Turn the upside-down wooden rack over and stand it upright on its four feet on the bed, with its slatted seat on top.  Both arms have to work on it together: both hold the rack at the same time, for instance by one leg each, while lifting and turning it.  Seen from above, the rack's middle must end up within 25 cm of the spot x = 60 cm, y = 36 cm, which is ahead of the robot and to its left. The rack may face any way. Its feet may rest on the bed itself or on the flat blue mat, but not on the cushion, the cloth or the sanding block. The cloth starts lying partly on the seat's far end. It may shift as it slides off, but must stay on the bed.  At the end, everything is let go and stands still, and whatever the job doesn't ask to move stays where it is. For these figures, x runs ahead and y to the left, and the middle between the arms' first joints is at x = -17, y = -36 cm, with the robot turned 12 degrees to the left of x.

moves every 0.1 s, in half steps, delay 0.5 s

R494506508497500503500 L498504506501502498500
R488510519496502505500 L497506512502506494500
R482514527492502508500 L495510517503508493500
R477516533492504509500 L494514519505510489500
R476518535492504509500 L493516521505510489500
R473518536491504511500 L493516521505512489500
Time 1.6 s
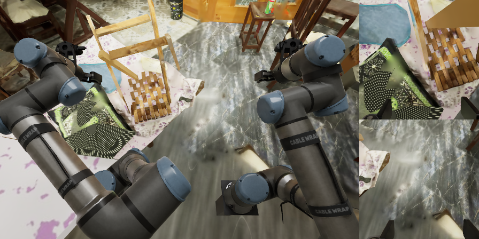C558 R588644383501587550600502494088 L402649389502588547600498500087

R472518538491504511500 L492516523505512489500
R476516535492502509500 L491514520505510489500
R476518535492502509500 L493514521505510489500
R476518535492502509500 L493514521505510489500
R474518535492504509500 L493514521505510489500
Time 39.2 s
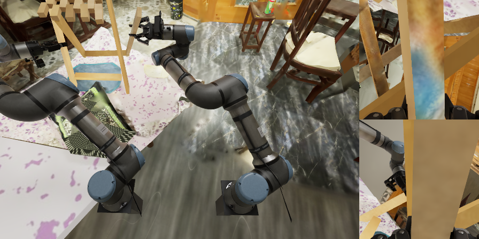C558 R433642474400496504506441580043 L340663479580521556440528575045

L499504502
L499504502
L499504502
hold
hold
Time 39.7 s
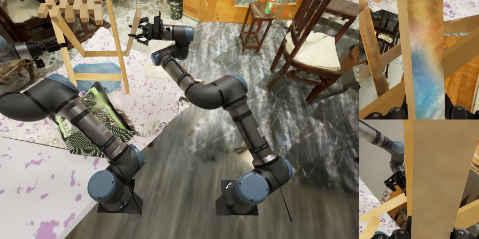C558 R432643474400496504506441580043 L340664479580521556440528575045

hold
R502496501
R502496501
R496502500503500499490 L497512501503500499490
R491510500503500497490 L493522501503500497490
R487516501 L488530502
R482522501504500495490 L485536500504498495490
R480526502502500494490 L482540501504498495490
R480530502502500494490 L482542501502498494490
R480532502502500494490 L482544501502498494490
R480534502502500494490 L482546501502498494490
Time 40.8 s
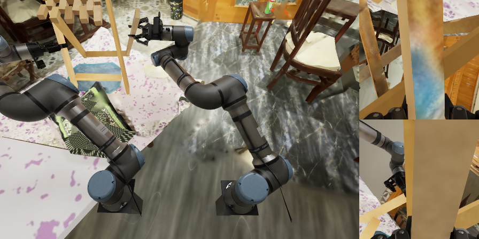C558 R432643474400496504506440580043 L340665480580520556440527575045

R481532503502498494490 L482544501502498494490
R481534503502498494490 L484544502502500494490
R483534504502498494490 L485544500502500494490
R484534502502500494490 L485542500504500495490
R486534503 L487542501504500495490
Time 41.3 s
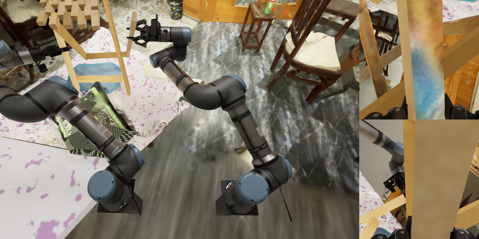C558 R429646474400498504504438578043 L337671480580517557441527576045

R488534502502500494490 L489540500
R490534502 L491538500
R490532502 L491536500503498497490
R495532502 L494532499
R495530502 L494530499
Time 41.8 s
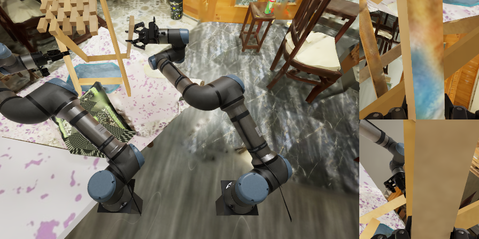C558 R426651474400501503502437577043 L335678480581514557441528576045

R497530503 L496528500
R499528502 L497526501
R499526502 L497524501
R499524502 L498522499
R499520502 L498518499
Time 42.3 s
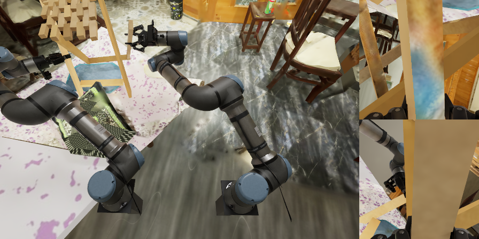C558 R425655474400502504501436577043 L334683480581512557442527576045

R500518500 L498516499
R500518500 L498516499
R500516500 L498514499
R500516500 L498514499
R500514500 L498512499
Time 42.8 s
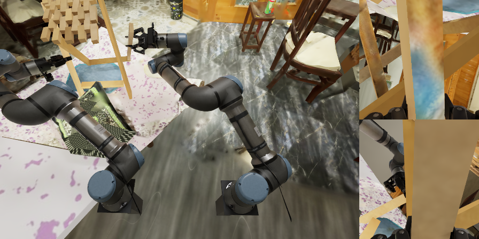C558 R424658474400503504501436577043 L334687480581512558441527576045

R502514501 L498512499
R502514501 L498510499
R502512501 L500510500
R501512503 L500510500
R501512503 L500510500
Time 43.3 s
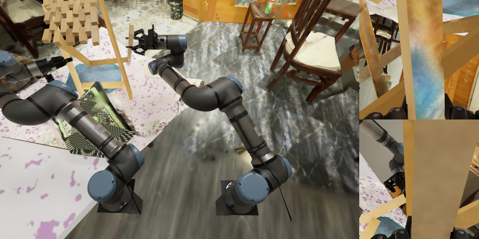C558 R424660474400503504501436577043 L334689480581512558441527576045

R501512503 L500510500
R502512501 L500510500
R502510501 L500510500
R502510501 L500510500
R502512501 L500510500
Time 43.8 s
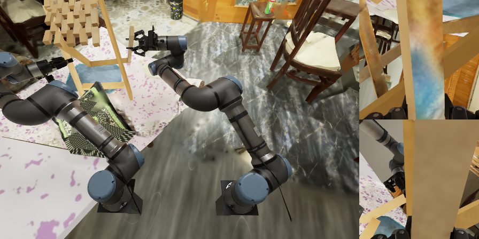C558 R424662474400503504501436577043 L334691480581512558441527576045

R502510501 L498508499
R502510501 L498508499
R501510503 L499506497
R501510503 L499506497
R501510503 L499506497
